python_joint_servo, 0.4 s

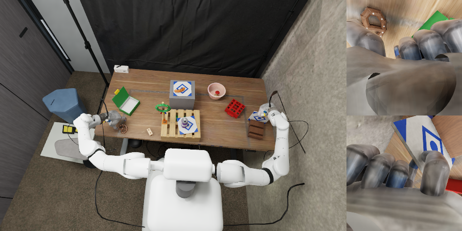R joints -52 -67 2 -73 -52 27 27, 546 -616 132, -4 -27 -96, -97 25 -3, 4, tips -42 -162 214, -44 -188 216, -19 -163 136, 2 -167 131, 22 -172 125. L joints 36 69 23 -53 82 -65 33, 440 499 60, 4 5 -100, 85 -52 1, 77, tips -50 122 216, -54 217 217, -11 152 137, 10 155 132, 31 158 127. Camera -179 42 1379, 48 2 -88, 6 -100 1
right.servo_j([-0.914, -1.171, 0.041, -1.282, -0.912, 0.476, 0.470])
right.gripper.move(0.004)
right.move_thumb(-0.042, -0.162, 0.214)
right.move_index(-0.044, -0.188, 0.216)
right.move_middle(-0.019, -0.163, 0.136)
right.move_ring(0.002, -0.167, 0.131)
right.move_little(0.022, -0.172, 0.125)
left.servo_j([0.621, 1.199, 0.409, -0.922, 1.432, -1.134, 0.573])
left.gripper.move(0.077)
left.move_thumb(-0.050, 0.122, 0.216)
left.move_index(-0.054, 0.217, 0.217)
left.move_middle(-0.011, 0.152, 0.137)
left.move_ring(0.010, 0.155, 0.132)
left.move_little(0.031, 0.158, 0.127)

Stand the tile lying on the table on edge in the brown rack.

right.servo_j([-0.921, -1.169, 0.046, -1.287, -0.909, 0.465, 0.476])
right.gripper.move(0.030)
right.move_thumb(-0.044, -0.158, 0.216)
right.move_index(-0.045, -0.191, 0.217)
left.gripper.move(0.078)
left.move_thumb(-0.050, 0.123, 0.216)
